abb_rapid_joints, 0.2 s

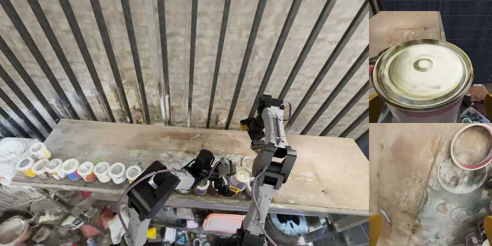R joints -17 124 126 -86 -7 64, 423 -312 181, 13 9 -99, -97 -17 -15, 94. L joints -46 112 54 35 50 16, 238 -214 132, -12 -96 -25, -99 12 2, 94. Camera -105 36 872, 68 -4 -73, -5 -100 1
T_ROB_R: MoveAbsJ [-16.6,124.0,126.1,-86.4,-7.0,63.6], vmax, fine, tool0;
T_ROB_R: g_MoveTo 94.0;
T_ROB_L: MoveAbsJ [-45.6,111.8,54.5,35.0,49.6,16.2], vmax, fine, tool0;
T_ROB_L: g_MoveTo 94.0;

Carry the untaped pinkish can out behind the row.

T_ROB_L: MoveAbsJ [-46.5,113.1,55.7,37.1,47.0,14.0], vmax, fine, tool0;
